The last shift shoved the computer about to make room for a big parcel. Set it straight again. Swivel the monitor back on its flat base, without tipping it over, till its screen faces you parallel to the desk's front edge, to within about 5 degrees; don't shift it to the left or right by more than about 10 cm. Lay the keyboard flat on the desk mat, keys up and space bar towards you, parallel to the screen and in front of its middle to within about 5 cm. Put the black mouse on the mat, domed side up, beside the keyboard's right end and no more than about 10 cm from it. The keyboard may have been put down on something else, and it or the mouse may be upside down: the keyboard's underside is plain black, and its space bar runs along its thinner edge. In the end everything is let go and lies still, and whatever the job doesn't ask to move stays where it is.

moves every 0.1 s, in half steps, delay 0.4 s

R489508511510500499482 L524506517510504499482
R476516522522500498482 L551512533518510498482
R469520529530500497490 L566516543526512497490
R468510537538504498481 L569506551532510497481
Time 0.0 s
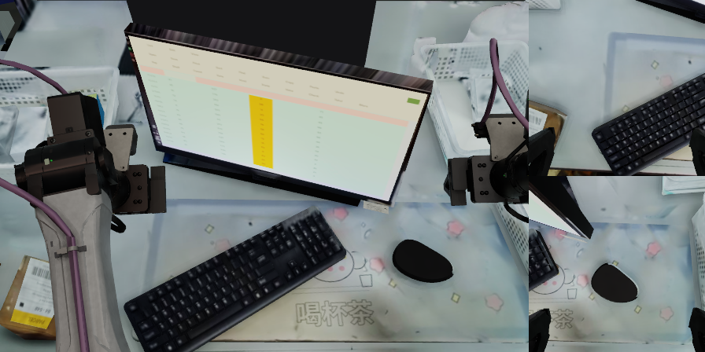C554 R583647352500588547600499502090 L446649350499588547600497508090

R471502547546506499481 L568500559539508496482
R475502550546506499490 L566496561541508496491
R475500552548506501481 L566496561541508494481
R474496554550508501482 L568494561543508494481
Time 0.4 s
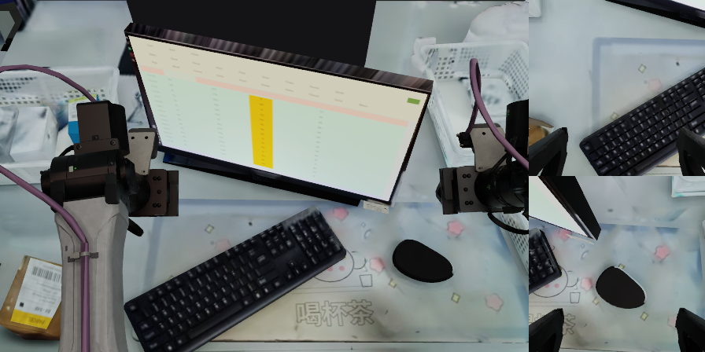C554 R578653353499586552600498505068 L454653353503586550600496501068

R475492552548508501491 L566490561543506492490
R473490547550508501481 L570488560543506492482
R475486548552508503481 L572484560545506491482
R475486544550508503490 L571482556545506491490
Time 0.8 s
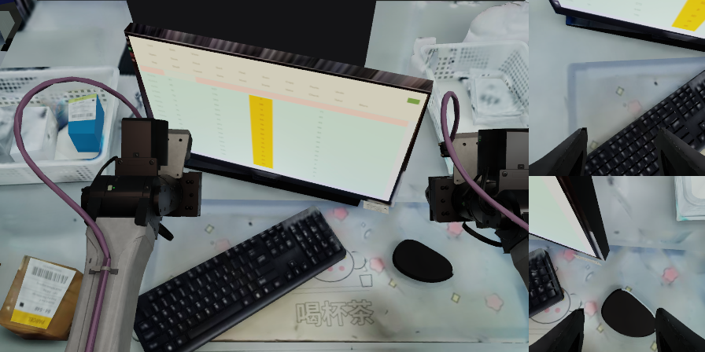C554 R573658357500576565600496505041 L466657359510578561600494492041

R476484542552508503482 L573480554545506491481
R472482539554508506482 L575478552547506489482
R474480534552508505495 L571476550545506491500
R475474530554508508500 L574482546545506489500
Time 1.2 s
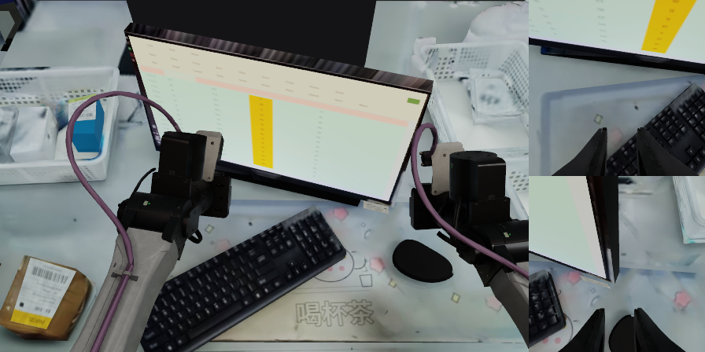C554 R568663361500564577600495504018 L479661365516569571599493484019

R475470526557508508500 L576484546545506489500
R480468520551508509500 L566482539541506488500
R480466516551508509500 L571478535543506488500
R478460514553510512500 L575474534546506487500
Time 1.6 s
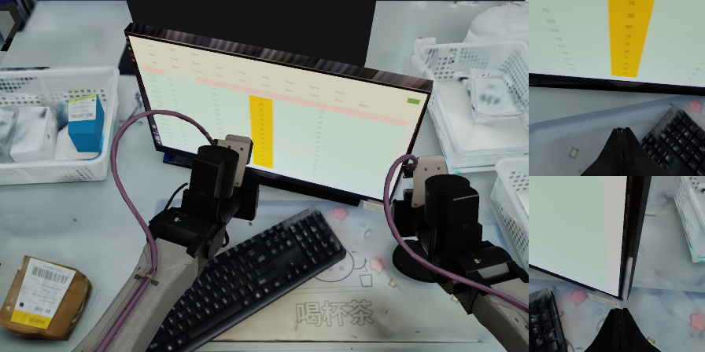C554 R562669364500551586600494504000 L491663370523556580597494477000

R483466510545508511500 L564472527539506488500
R485468510543508511500 L566476523542506486500
R487462511545508511500 L568470519546506487500
R487464509539506510500 L559472514539506488500
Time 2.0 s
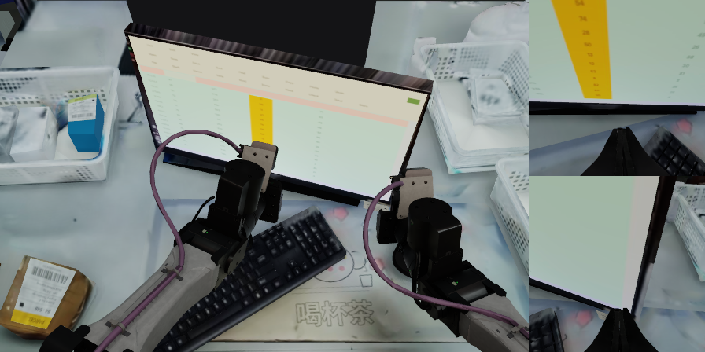C554 R558671366500535594600494503000 L502667374529543586595495470000

R500462520531504507500 L555474510537506488500
R513452531525506509500 L545464509537504488500
R514458536519504506500 L548468507535504488500
R509462533516500506500 L542474502529504491500
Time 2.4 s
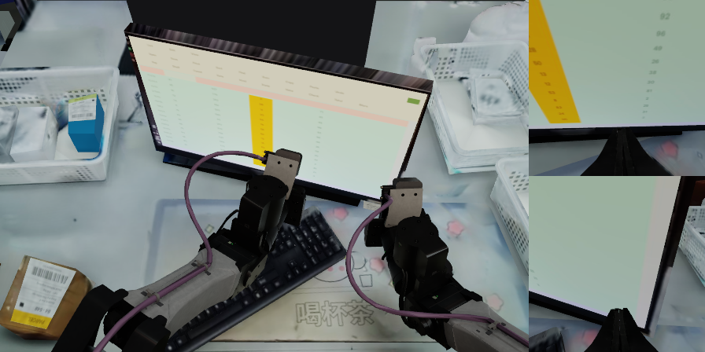C554 R554673367500521598600495501000 L514669376535529589593496465000

R500458524516498506500 L525474511523500492500
R495458514516496506500 L512472517517498494500
R493464509514496505500 L508474521513498495500
R495468508512498505500 L510474523511500495500
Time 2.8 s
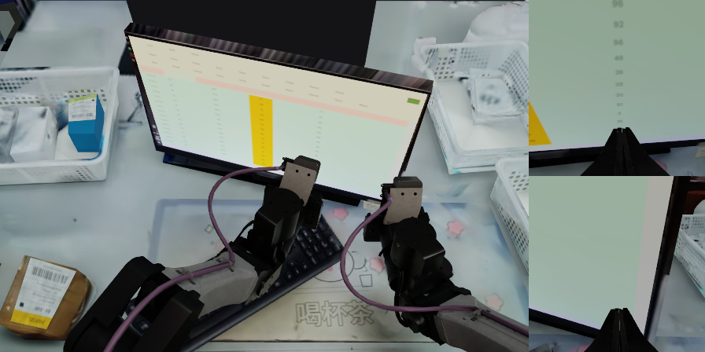C554 R556673371504516599600496497000 L522670377539517590592497461000

R497470508512498503500 L511472525511500495500
R497470508512498503500 L511472525510500497500
R497472508510498503500 L509474525508500497500
R497472506510498503500 L506476521508500497500
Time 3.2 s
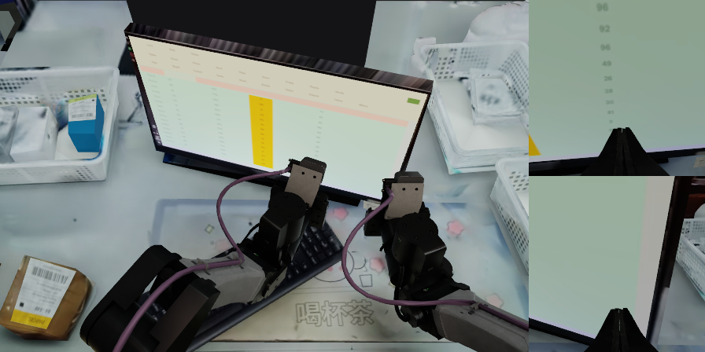C554 R556671372503514599600497497000 L524670378539513591592498461000

R497474506510498503500 L502478516508500497500
R497472506510498503500 L501482512506500497500
R497472506510498503500 L501480512506500497500
R497472506510500505500 L501480510506500497500
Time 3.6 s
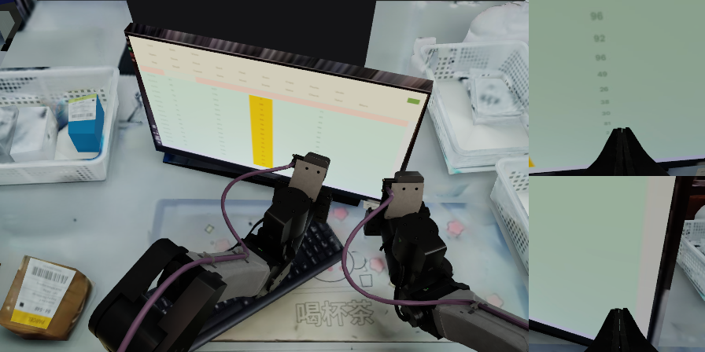C554 R556671373503513599600497498000 L526669381539511591592498461000

R497472506510500505500 L503480510506500497500
R497474506510500503500 L503480510506500497500
R497472506510498503500 L501480510506500497500
R497472506510498505500 L503480510506500497500
R497472506510498505500 L503480510506500497500
R497472506510500505500 L503480510506500497500
R497474506510500503500 L503480510506500497500
R497472506510500503500 L503480510506500497500
R497472506510498503500 L501482510506500499500
R497472506510498505500 L499488506
R497472506510498505500 L500494502
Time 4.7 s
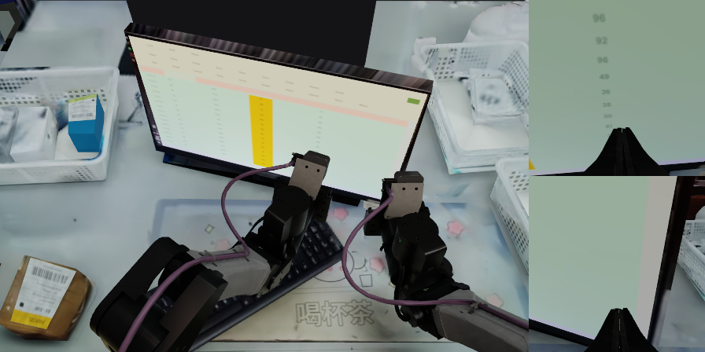C554 R555671373502513599600497498000 L526669381539511591592498461000

R497472506510500505500
R497472506510500503500
R506486517504500504500 L505498513
R511500529498500504500 L507498527
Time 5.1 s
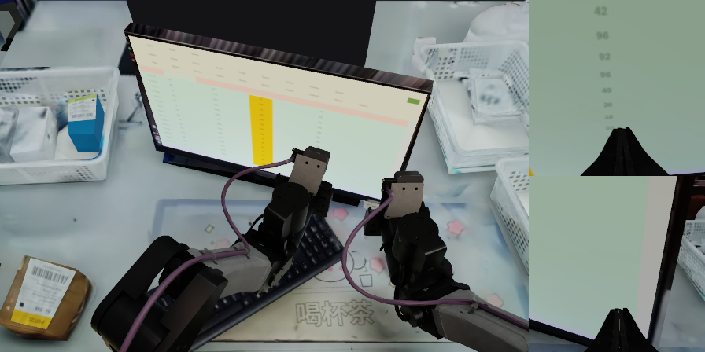C554 R555671373502513599600497498000 L526667383539509592592498461000

R512498535 L509498531
R505494533 L507500527
R499484528501494506500 L508502521
R499480528503496506500 L508504519
R499478526503496506500 L506504519
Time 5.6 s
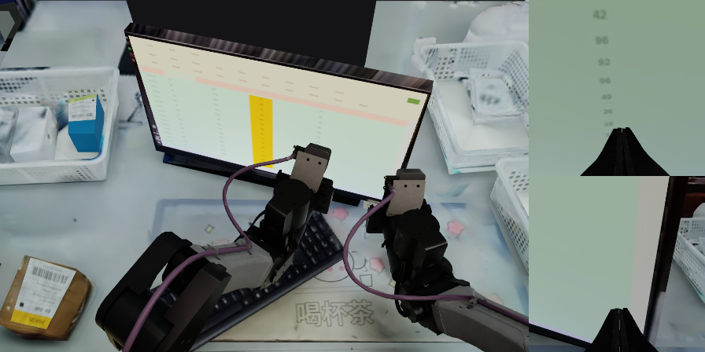C554 R558673375504516599600496496000 L526666386539508592592498462000

R498486522504496504500 L507504515
R502488520 L507504513
R504488523 L509506513
R505482525 L509506515
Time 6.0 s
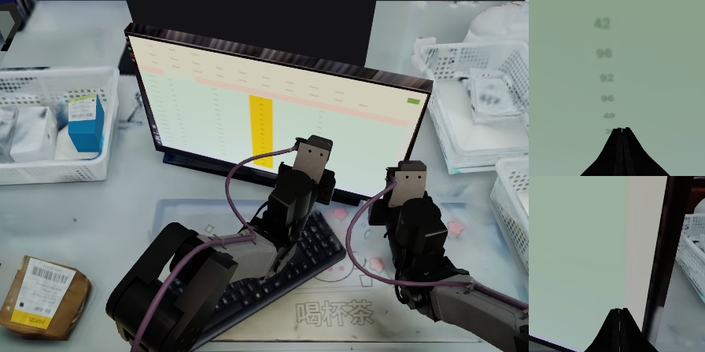C554 R559673379504517598600497497000 L527666389539507592592498461000

R507478527506500505500 L509506515
R511476529506500505500 L510508517
R513476530506502503500 L510508517
R513478530506502503500 L508510517
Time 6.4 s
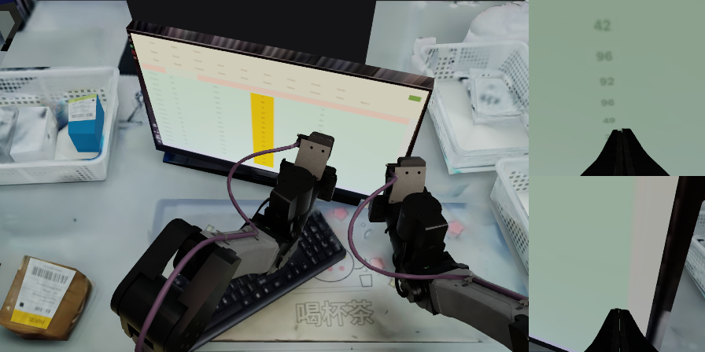C554 R559674381501519598600497499000 L528665391539507592592498461000

R513480530 L507512515
R513482530 L507514515
R515480530 L506512517
R513478528506502503500 L504512517
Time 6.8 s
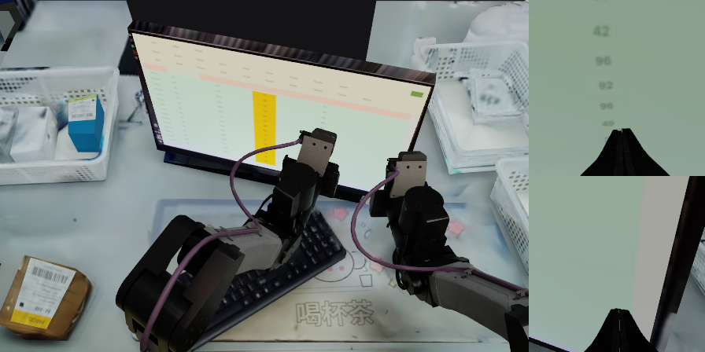C554 R559674383501520598600498500000 L530665392539506592592497461000

R515478528506502503500 L504512517
R515478530 L504514517
R517478530 L504514517
R517480530 L504516517
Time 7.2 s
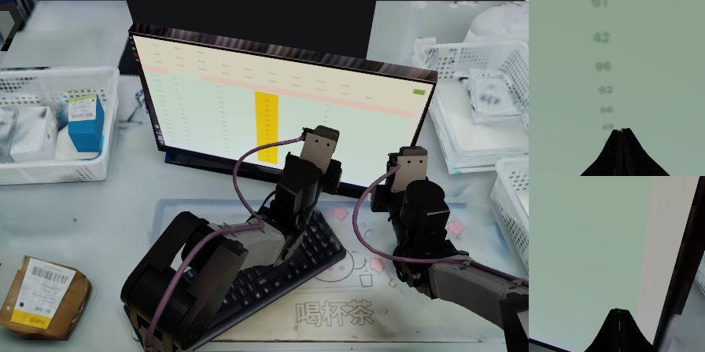C554 R560674386500521598600498500000 L531665394540506592592497460000

R517480530506504501500 L502516516496500504500
R517480530504504500500 L502518516494500503500
R517480532506504501500 L502518516494500503500
R517480532506504501500 L502518516494498503500
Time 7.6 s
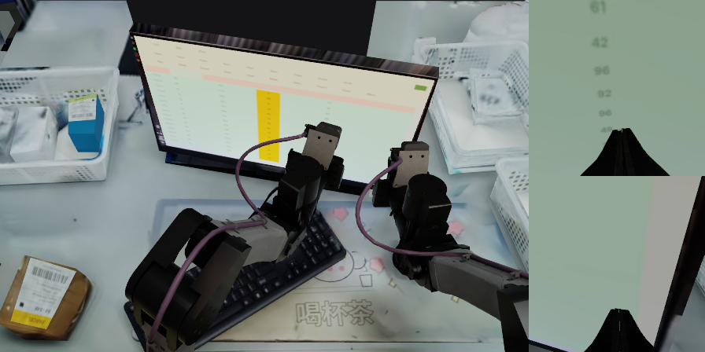C554 R561674388500521598600499501000 L532664396540505592592497460000

R517482532506504501500 L500520516494498503500
R519482530506504501500 L501520514494498503500
R519480530506504501500 L501520514494498503500
R519480532506504499500 L501520514494498503500
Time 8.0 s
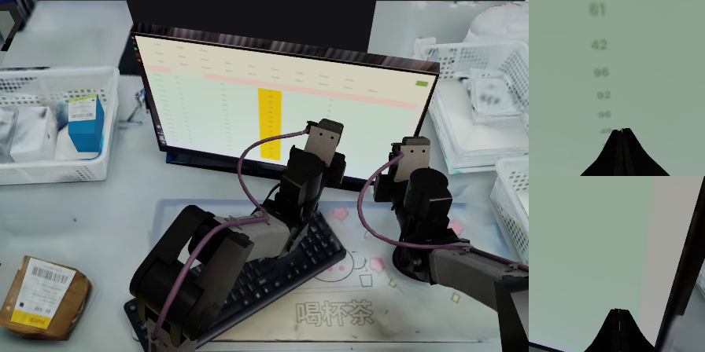C554 R562673391500521598600499501000 L533664397540505591592497460000

R519480532506504499500 L501520514494498503500
R519480532506504499500 L501520514493498505500
R519480532506504501500 L501520514493498505500
R519480532506504501500 L501518514494500503500
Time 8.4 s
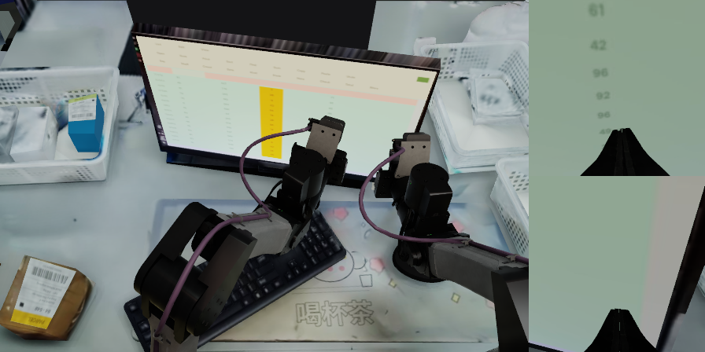C554 R563674393499522598600499501000 L534664399540505592592497460000

R519480532506504501500 L501518514494500503500
R519482532506504501500 L501518512494500503500
R519482532508504499500 L501520512494498503500
R519482532508504499500 L501520512494498503500
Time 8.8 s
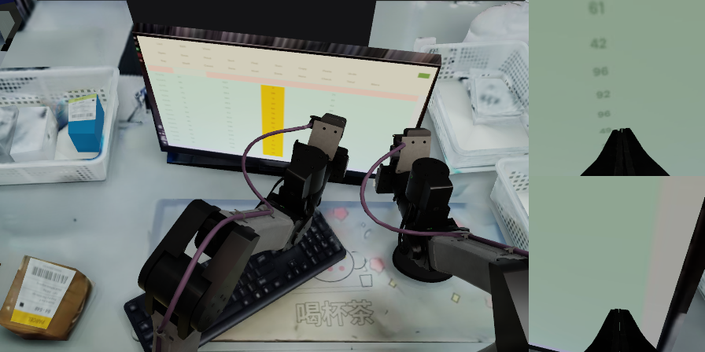C554 R563674396499522597600499501000 L535664401540505592592497460000

R519482532508504499500 L501518512494500503500
R519482532508506501500 L501518512494500503500
R519480532508506501500 L501518510494500503500
R519480532508504501500 L503518510494500503500
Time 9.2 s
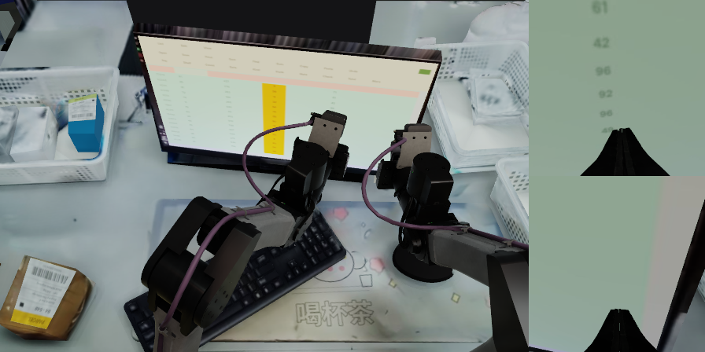C554 R564674398499522597600499501000 L535664403540505592592497460000

R519480532508504499500 L503518510494500503500
R519480534508504499500 L503518510494500503500
R519480534508506499500 L503518510494500503500
R519480532508506501500 L503518510494500503500
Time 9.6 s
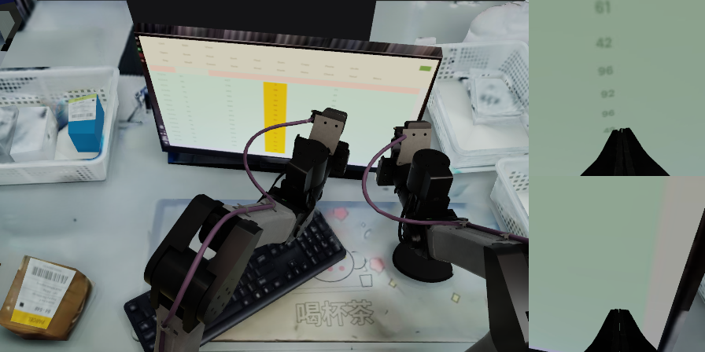C554 R565674400499522597600499501000 L535664404540505592592497460000

R519482532508504501500 L503520508494500503500
R519482532508504501500 L503520508494500503500
R519482532508504501500 L503520508494500503500
R517482532506504499500 L503518510494500503500
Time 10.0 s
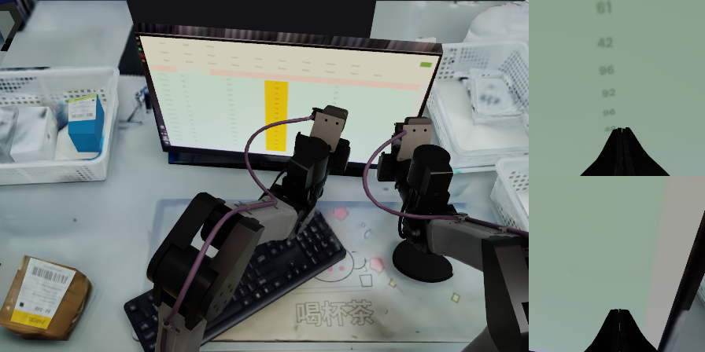C554 R565674403499522598600499501000 L536664406540505592592497461000

R517482532508504499500 L501518510494500503500
R517482532506504499500 L501518510494500503500
R517484530506504501500 L503518508494500503500
R517484530506504501500 L503520508494500503500
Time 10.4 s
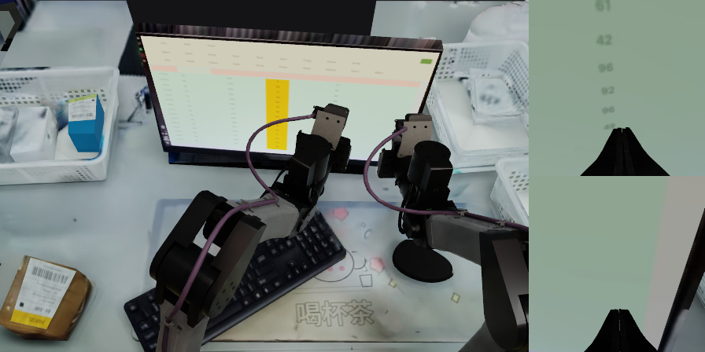C554 R566674405499522598600499501000 L537664407539505592592497461000

R517486530506504501500 L503520508494500503500
R517486532506504501500 L503520508494500503500
R515486532506504501500 L503520510494500503500
R515488526506504501500 L501518506494500503500
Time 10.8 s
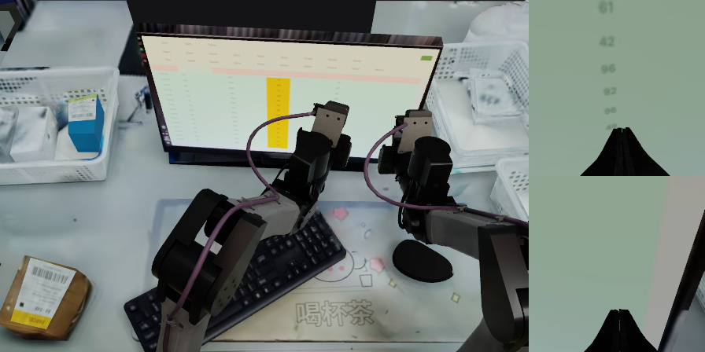C554 R566673407499522598600499501000 L537664408539505592592497461000

R514488522506504499500 L500518504494500503500
R512490517506504499500 L500518502494502503500
R512490517506504501500 L500518502494502503500
R514490518506504501500 L500518502494500503500
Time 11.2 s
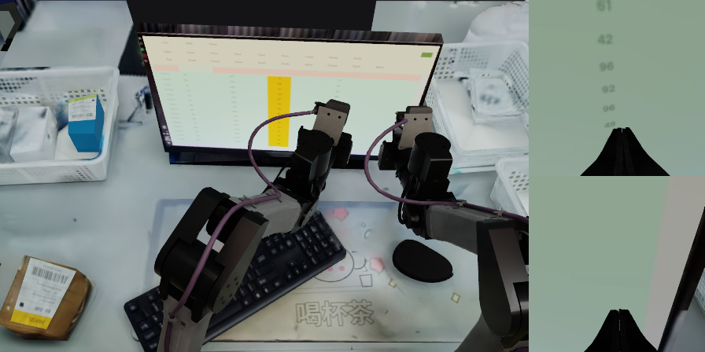C554 R567673409500521598600499500000 L537664410539505592592497461000

R512490517506504501500 L500518500494500503500
R512490517506504499500 L502516500494500503500
R512490517506504499500 L502516500494500503500
R512490517506504501500 L500516500494500503500
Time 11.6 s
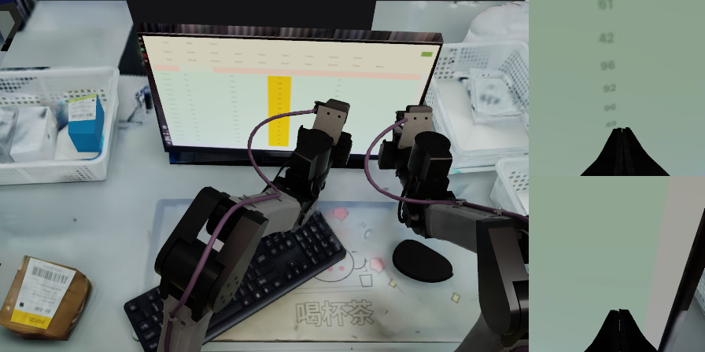C554 R567673409500521598600499500000 L537665410539505592592497461000

R514490518506504501500 L500516500496500504500
R512490517506504501500 L502514500
R512490517506504499500 L502514500
R512490517506504499500 L500514500
R514490518506504501500 L500514500
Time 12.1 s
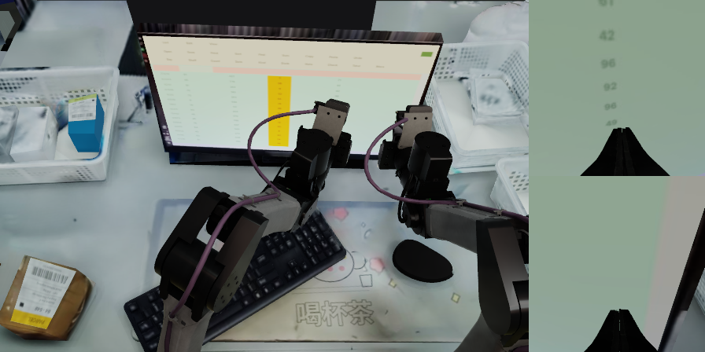C554 R567673409500521598600499500000 L537665410539506592592497461000

R512488517506504501500 L500514500
R512490517506504501500 L502514500
R512490517506504499500 L502514500
R516488524506504499500 L503510506
R517490530506504501500 L505506513
R516488536508504501500 L504506517
R518490538506504501500 L504510519496500504500
R500500500500500500500 L500500500500500500500
R500500500 L500500500
R501502494
R502500496
R500498496
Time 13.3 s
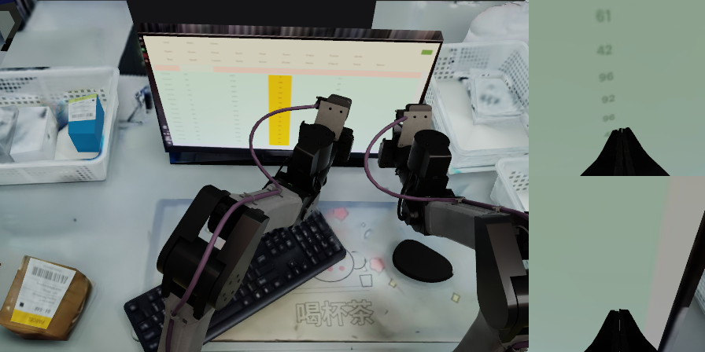C554 R567674411500522598600499500000 L538663412539505592592497461000

R500496496
R500498496
R502498500 L500500502
R501498506 L499500506
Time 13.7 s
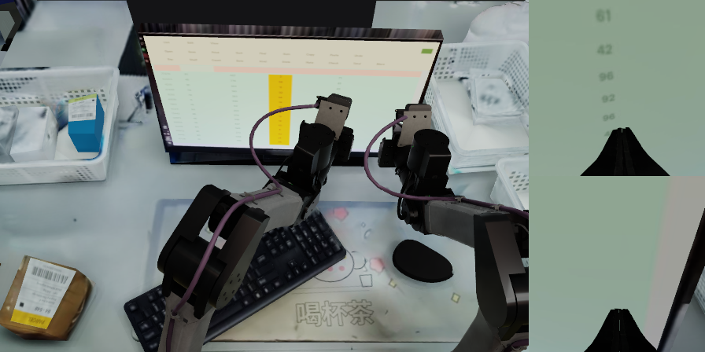C554 R567674411500522597600499500000 L538663412539505592592497461000

R503496510 L501500510
R505496515 L503500514
R504496519 L502502518
R506494523 L504504521
R507494525 L502504524
R507494527 L499506526
R507494527 L497508526
R507496527 L495510526
R507496527 L493512525
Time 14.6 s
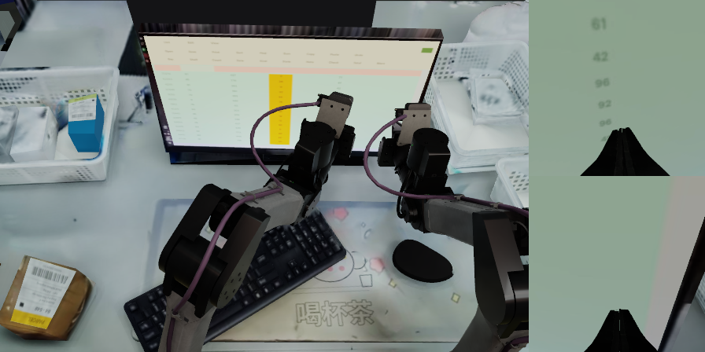C554 R567674412500523597600499500000 L539663413541504591591497460000

R507496525 L491514525
R508498523 L492514523
R508498523 L490516523496496504500
R508498523 L490516523496496504500
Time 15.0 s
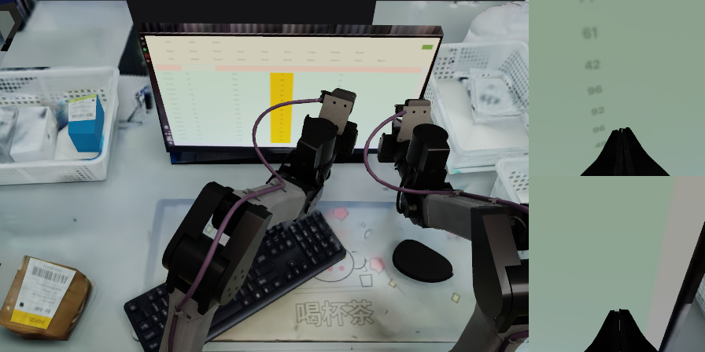C554 R568674414501522597600499500000 L541662415542503591591497458000

R507498525 L488516523496496504500
R505498525 L488516523496496502500
R507500525 L488518523496496504500
R507500525504500498500 L490518523496494504500
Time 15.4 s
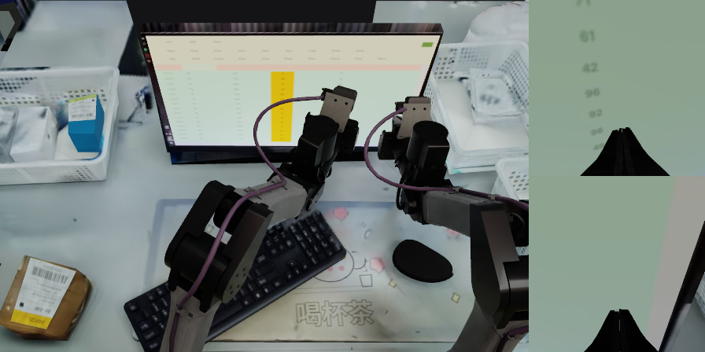C554 R568674416500522597600499500000 L541661416542503591591497458000

R507500525 L490518523496494504500
R506500521 L490518521496494504500
R506498517 L488518519496494504500
R505496515 L486518517496494504500
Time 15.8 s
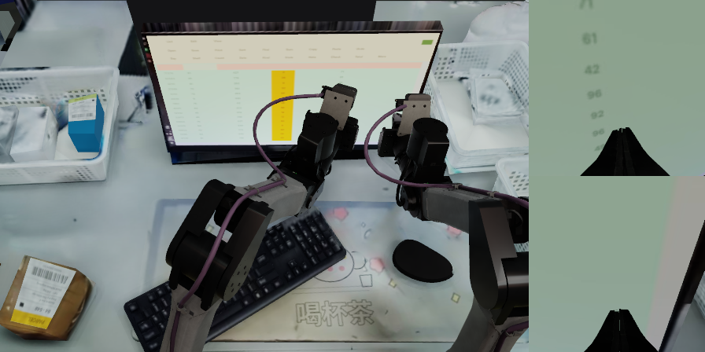C554 R568674418501522598600499500000 L542661417542503591591497458000

R505496515 L486518517496494504500
R505496515 L486518517496494504500
R505496515 L486518517496494504500
R505496515 L486518517496494504500
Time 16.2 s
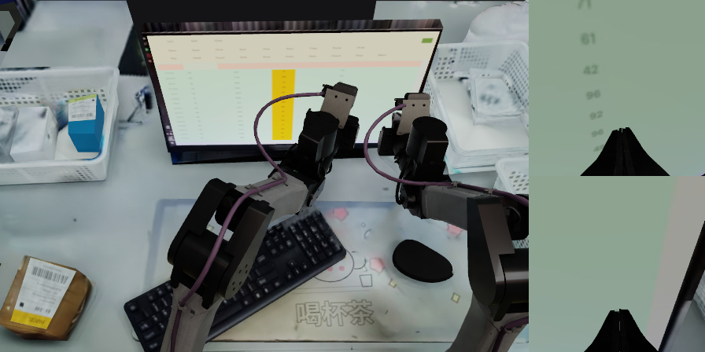C554 R569674419501522597600499499000 L542661418542503591591497458000

R505496515 L486518517496494504500
R505494513 L486518515496494502500
R503494508 L487516511496494502500
R502492504 L487514509496496502500
R502492504 L487514509496496502500
R502492504 L487514509496496502500
R502492504 L487514509496496502500
